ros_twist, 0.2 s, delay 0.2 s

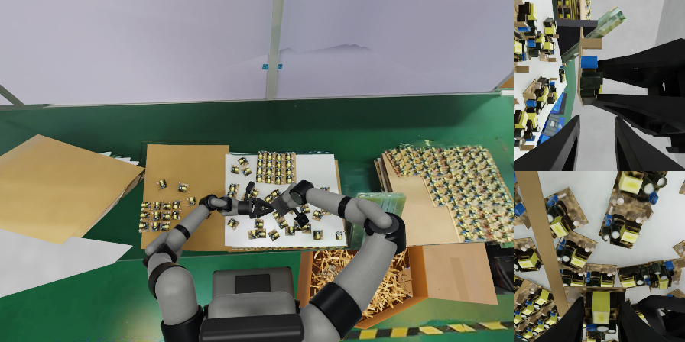R 384 -129 97, 19 11 -97, -61 79 -3, 23. L 368 -90 94, -7 -100 2, 0 2 100, 25. Camera 63 -5 1163, 40 -3 -91, -4 -100 1

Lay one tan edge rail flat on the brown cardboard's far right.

right_twist: {linear: {x: 0.000, y: -0.010, z: 0.001}, angular: {x: 0.06, y: -0.02, z: -0.14}}
right_gripper: {position: 0.000}
left_twist: {linear: {x: -0.102, y: -0.039, z: -0.005}, angular: {x: -0.01, y: 0.00, z: 0.22}}
left_gripper: {position: 0.026}
